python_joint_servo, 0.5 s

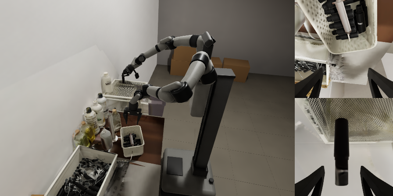R joints -75 35 -95 -50 -68 -11 -4, 617 -331 242, 71 -5 -70, 8 100 1, 51. L joints -59 59 -75 -117 -32 58 -79, 409 274 221, 4 35 -94, -100 -4 -6, 64. Camera 194 1086 982, 12 -82 -56, -99 -14 0
right.servo_j([-1.304, 0.613, -1.658, -0.864, -1.190, -0.189, -0.077])
right.gripper.move(0.051)
left.servo_j([-1.035, 1.031, -1.306, -2.046, -0.558, 1.008, -1.385])
left.gripper.move(0.064)

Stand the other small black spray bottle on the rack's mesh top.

right.servo_j([-1.493, 0.801, -1.789, -1.197, -1.107, -0.154, -0.172])
right.gripper.move(0.052)
left.gripper.move(0.065)
